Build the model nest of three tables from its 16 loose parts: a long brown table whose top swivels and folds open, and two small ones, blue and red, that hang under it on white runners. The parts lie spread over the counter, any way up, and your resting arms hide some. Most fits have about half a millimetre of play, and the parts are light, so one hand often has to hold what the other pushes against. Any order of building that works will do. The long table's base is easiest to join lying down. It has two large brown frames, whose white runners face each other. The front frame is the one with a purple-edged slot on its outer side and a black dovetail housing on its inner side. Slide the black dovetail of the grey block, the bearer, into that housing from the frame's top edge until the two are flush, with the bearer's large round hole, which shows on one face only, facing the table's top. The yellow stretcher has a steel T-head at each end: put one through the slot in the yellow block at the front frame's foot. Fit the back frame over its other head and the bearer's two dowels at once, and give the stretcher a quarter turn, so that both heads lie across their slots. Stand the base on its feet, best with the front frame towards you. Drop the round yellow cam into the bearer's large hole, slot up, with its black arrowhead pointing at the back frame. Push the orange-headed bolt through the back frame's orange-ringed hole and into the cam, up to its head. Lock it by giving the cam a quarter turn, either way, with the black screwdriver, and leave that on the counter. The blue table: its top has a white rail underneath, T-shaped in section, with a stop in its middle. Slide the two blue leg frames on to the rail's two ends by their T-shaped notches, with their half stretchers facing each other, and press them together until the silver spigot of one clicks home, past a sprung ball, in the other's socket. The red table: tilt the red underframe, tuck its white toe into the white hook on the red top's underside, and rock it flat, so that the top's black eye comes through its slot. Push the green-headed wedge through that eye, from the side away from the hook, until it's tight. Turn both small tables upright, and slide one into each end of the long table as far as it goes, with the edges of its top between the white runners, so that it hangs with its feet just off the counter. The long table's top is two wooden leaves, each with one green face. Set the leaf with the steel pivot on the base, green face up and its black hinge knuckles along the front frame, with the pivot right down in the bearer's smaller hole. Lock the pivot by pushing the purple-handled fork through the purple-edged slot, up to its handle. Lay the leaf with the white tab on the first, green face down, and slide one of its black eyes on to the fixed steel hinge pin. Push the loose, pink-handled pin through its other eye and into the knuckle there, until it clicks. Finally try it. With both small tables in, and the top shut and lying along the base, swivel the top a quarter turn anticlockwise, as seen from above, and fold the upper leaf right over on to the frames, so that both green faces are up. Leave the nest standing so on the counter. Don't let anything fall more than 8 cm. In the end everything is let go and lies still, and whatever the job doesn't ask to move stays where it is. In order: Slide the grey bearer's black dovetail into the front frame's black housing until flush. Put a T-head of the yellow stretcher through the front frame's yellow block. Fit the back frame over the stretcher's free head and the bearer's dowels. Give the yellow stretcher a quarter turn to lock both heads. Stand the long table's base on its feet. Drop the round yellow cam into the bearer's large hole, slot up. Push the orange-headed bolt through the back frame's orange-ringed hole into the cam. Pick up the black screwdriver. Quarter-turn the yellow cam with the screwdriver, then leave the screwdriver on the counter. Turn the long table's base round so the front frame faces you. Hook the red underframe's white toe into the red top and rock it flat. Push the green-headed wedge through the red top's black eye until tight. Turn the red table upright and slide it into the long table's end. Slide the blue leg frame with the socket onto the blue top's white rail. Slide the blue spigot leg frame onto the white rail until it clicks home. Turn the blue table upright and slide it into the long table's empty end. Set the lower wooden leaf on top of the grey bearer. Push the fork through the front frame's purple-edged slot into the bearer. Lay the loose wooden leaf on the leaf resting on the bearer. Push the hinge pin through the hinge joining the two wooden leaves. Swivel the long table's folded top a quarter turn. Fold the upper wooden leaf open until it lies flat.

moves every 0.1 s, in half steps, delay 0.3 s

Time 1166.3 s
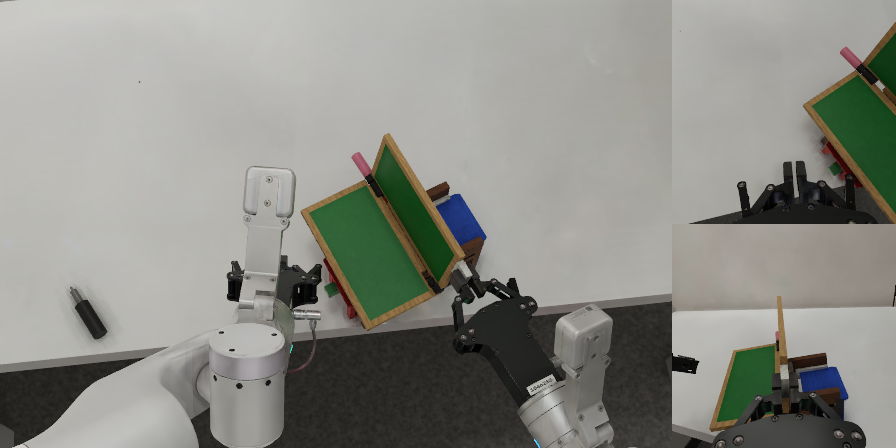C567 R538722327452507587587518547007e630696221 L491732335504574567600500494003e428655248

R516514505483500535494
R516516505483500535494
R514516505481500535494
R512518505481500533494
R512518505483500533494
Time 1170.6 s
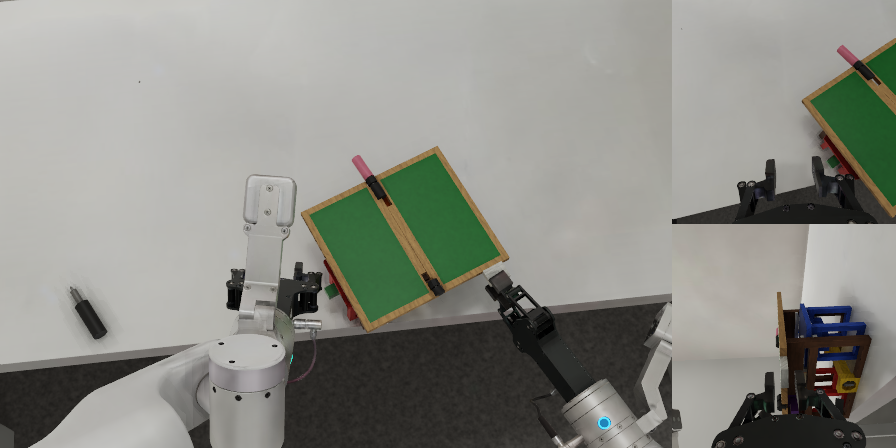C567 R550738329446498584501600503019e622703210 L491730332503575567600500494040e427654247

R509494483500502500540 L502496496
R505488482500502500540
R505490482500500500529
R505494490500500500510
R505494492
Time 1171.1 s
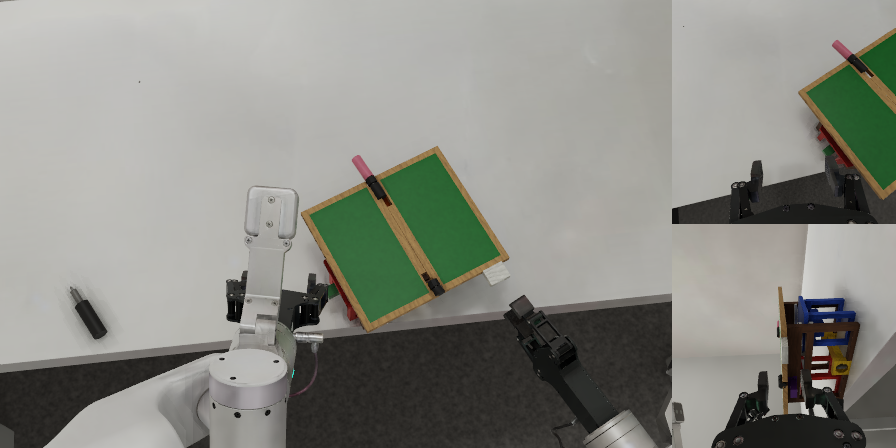C567 R554737322446498584501600503041e626701204 L492728329503575566600501494059e425653246

R505492490
R505492488
R505492490
R505492490
R504494494
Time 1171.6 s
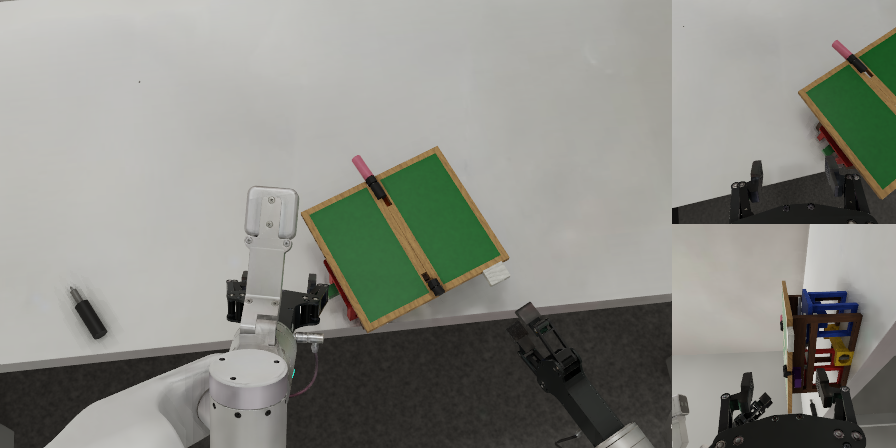C567 R554736318446498584501600503060e628699202 L492728329503575566600501494059e425653246

R504498500
R504500502
R504500502
R504498504
R504500504
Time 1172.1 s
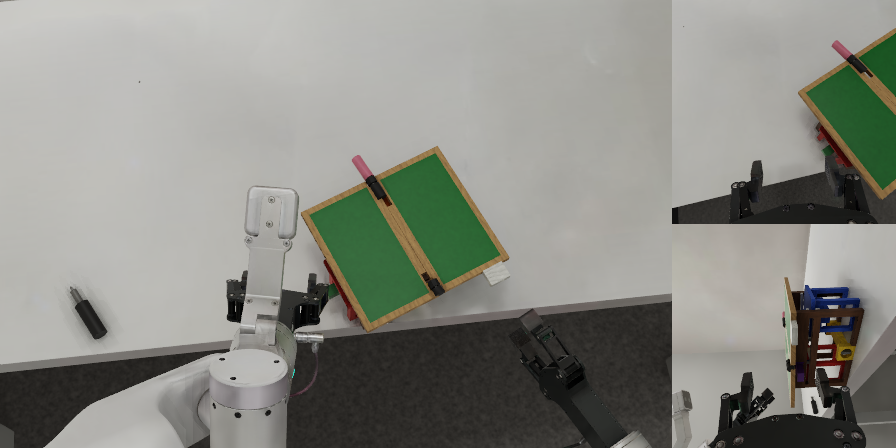C567 R554735316446498584501600502060e630698200 L492728329503575566600501494059e425653246

R504500502
hold
hold
hold
hold
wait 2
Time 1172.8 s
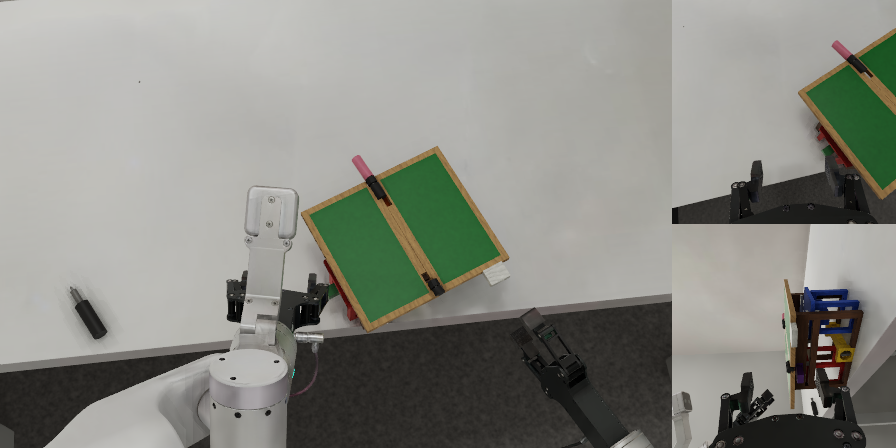C567 R555735317446499584501600502060e630698200 L492728329503575566600501494059e425653246

hold
hold
hold
hold
hold
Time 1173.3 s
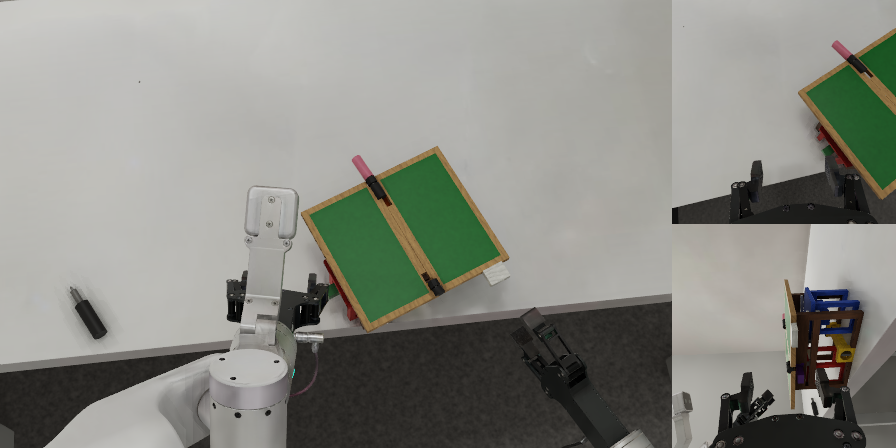C567 R555735317446498584501600502060e630698200 L492728329503575566600501494059e425653246

hold
hold
hold
hold
hold
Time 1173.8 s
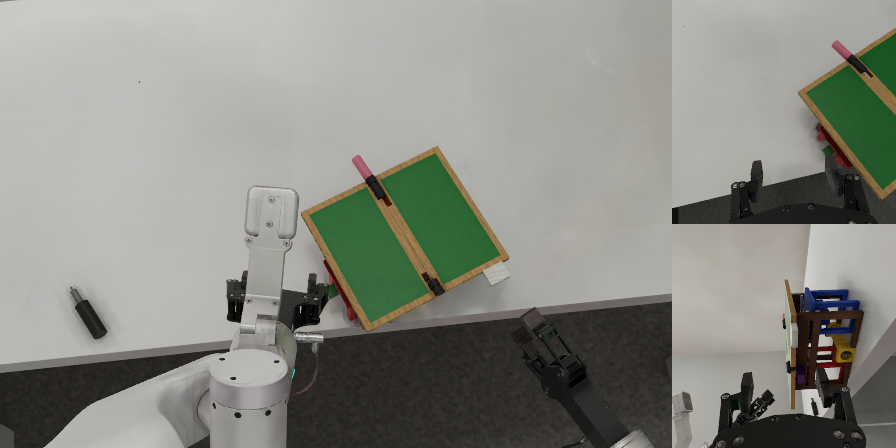C567 R555735317446498584501600502060e630698200 L492728329503575566600501494059e425653246

done
